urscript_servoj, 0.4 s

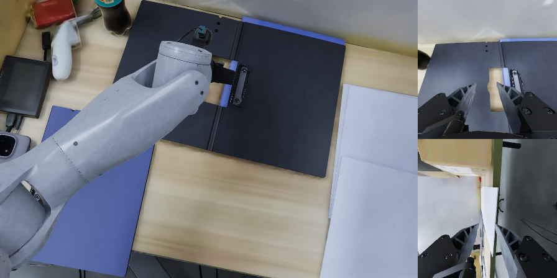R joints -153 -78 102 -77 103 15 63, 75 -356 28, 98 -5 -17, -17 2 -98, 31. L joints 46 -75 -31 -71 -83 43 51, 568 35 78, 55 -5 -83, -15 -99 -4, 39. Camera 142 -22 874, 33 3 -94, 10 -100 0
servoj([-2.6644, -1.3611, 1.7831, -1.3370, 1.7922, 0.2572, 1.1019]) # right
rq_move(161) # right
servoj([0.7969, -1.3095, -0.5492, -1.2360, -1.4446, 0.7544, 0.8961]) # left
rq_move(134) # left

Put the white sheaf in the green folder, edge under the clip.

servoj([-2.5137, -1.3545, 1.7481, -1.1309, 1.7552, 0.2527, 1.2327]) # right
rq_move(137) # left
